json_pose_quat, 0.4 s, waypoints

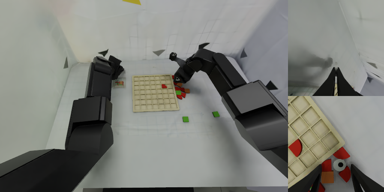R 634 -150 27, 19 28 -94, 82 -57 0, 52. L 691 145 29, 56 -41 -72, 58 -42 70, 3. Base. Camera 220 24 555, 50 0 -87, 0 -100 0
{"right": {"position": [0.634, -0.150, 0.027], "rotation": [0.080, -0.872, -0.458, -0.154], "gripper": 0.052}, "left": {"position": [0.691, 0.145, 0.029], "rotation": [0.334, 0.826, 0.421, 0.170], "gripper": 0.003}, "base": [0.000, 0.000, 0.000]}

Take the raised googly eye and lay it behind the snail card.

{"right": {"position": [0.638, -0.152, 0.026], "rotation": [0.079, -0.873, -0.456, -0.155], "gripper": 0.000}, "left": {"position": [0.691, 0.144, 0.025], "rotation": [0.334, 0.826, 0.419, 0.172], "gripper": 0.000}}
